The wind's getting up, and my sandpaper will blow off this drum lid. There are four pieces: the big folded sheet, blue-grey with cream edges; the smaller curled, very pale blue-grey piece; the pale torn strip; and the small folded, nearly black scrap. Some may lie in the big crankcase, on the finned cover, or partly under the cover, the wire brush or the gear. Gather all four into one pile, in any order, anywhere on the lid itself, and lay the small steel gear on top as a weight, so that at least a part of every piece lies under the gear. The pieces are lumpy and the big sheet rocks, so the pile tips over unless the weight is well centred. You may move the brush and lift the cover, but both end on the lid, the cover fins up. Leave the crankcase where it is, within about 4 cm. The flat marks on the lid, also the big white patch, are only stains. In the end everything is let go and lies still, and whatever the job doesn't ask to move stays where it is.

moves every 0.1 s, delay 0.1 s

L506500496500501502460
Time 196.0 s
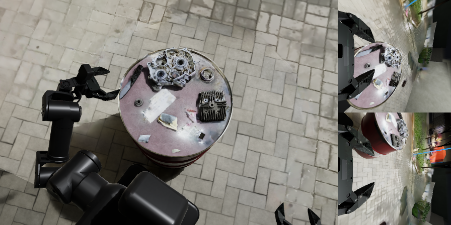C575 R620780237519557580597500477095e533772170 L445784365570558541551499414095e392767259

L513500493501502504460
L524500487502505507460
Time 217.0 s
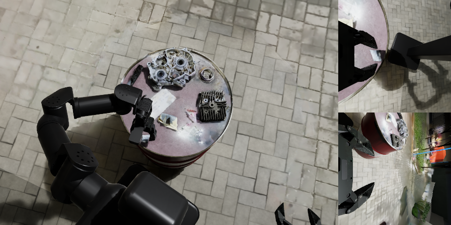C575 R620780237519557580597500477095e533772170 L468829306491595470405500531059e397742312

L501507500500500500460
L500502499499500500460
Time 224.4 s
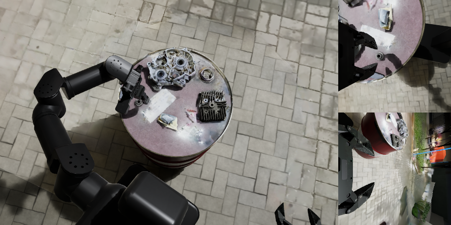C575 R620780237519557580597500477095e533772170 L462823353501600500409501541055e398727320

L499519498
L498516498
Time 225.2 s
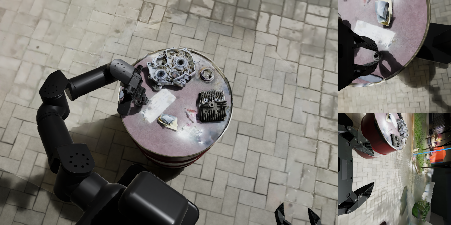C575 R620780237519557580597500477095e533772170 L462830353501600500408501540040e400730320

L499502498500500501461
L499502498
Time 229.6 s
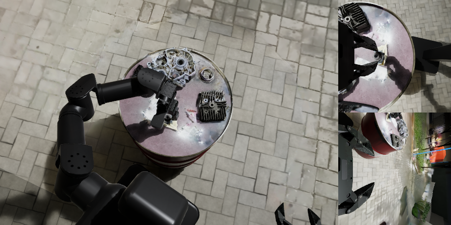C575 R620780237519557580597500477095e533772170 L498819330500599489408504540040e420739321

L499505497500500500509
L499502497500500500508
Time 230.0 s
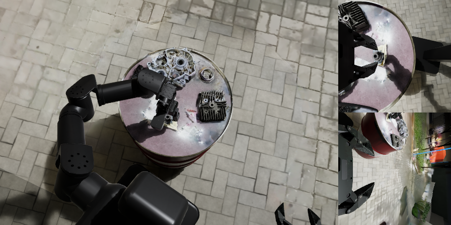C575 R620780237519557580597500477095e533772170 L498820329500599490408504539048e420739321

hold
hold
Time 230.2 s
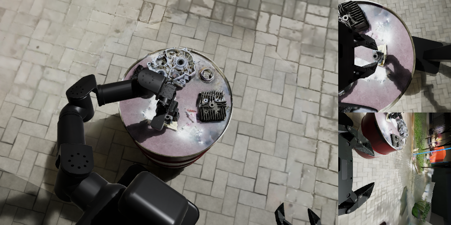C575 R620780237519557580597500477095e533772170 L498821329500599490408504539048e420739321

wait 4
L500492500
L500485500
L501474503501500500540
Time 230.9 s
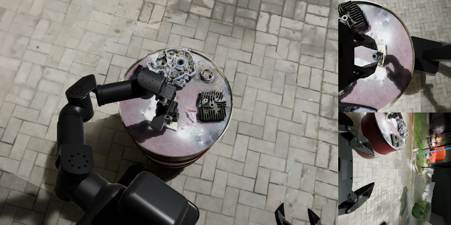C575 R620780237519557580597500477095e533772170 L497820328500599489408504540048e419739321

L503466506502500499540
L506463511504500499539
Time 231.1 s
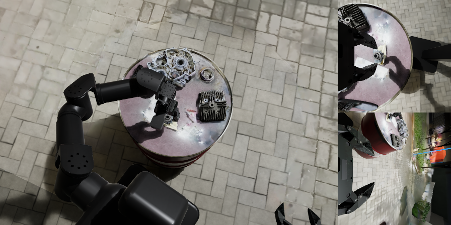C575 R620780237519557580597500477095e533772170 L497814329499599489408503540065e418737322

L508463516505500499521
L509472515503500499510
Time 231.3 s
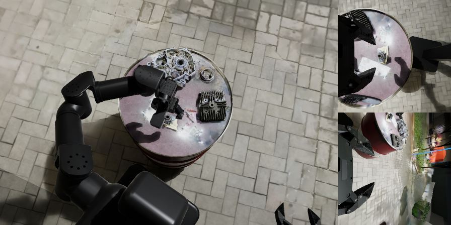C575 R620780237519557580597500477095e533772170 L498806331499600493408502540093e418735323

L507480514e504484508
L504490508e502487506
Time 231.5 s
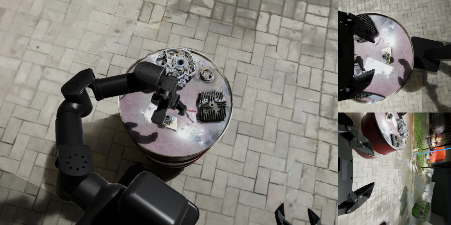C575 R620780237519557580597500477095e533772170 L499803333500600493408502540095e419733324

L501495506
hold
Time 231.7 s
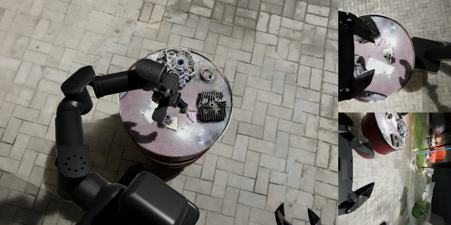C575 R620780237519557580597500477095e533772170 L500801335500600494408502540096e420731325

hold
hold
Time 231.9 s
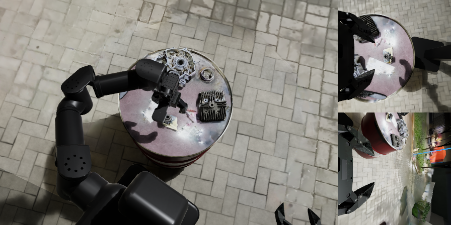C575 R620780237519557580597500477095e533772170 L500801335500600494408502540096e420730325

hold
hold
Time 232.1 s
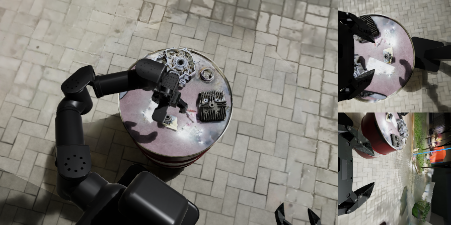C575 R620780237519557580597500477095e533772170 L500801335500600494408502540096e420730325

hold
hold
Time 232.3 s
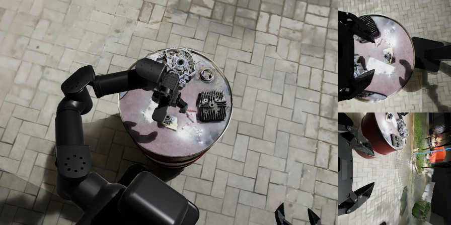C575 R620780237519557580597500477095e533772170 L500801335500600494408502540096e420730325

hold
hold
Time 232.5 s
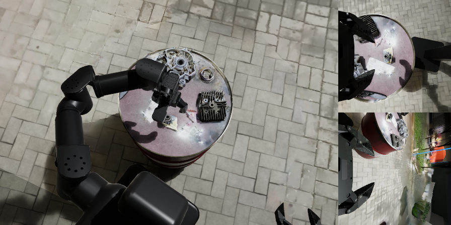C575 R620780237519557580597500477095e533772170 L500801335500600494408502540096e420730325

hold
hold
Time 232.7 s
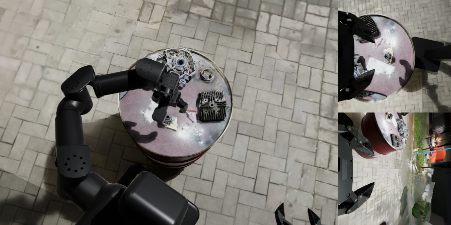C575 R620780237519557580597500477095e533772170 L500801335500600494408502540096e420730325

hold
hold
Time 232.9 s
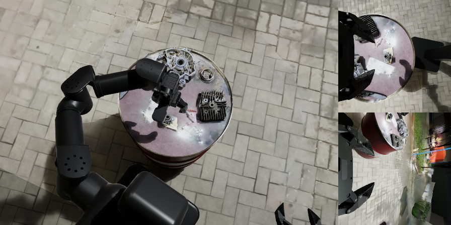C575 R620780237519557580597500477095e533772170 L500801335500600494408502540096e420730325

done
